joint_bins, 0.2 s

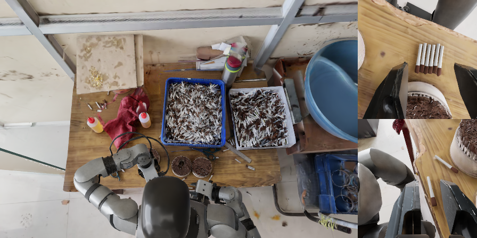R joints 30 -37 6 -44 3 16 57, 101 -69 24, 18 81 -56, 96 -26 -6, 23. L joints -66 67 -71 -27 -1 -2 -79, 159 91 30, -30 -15 -94, -43 90 -1, 49. Camera 35 -16 1032, 34 0 -94, 0 -100 0

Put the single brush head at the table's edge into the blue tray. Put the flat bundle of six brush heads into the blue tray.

127 129 130 129 127 128 127 73 126 127 122 127 129 129 131 152
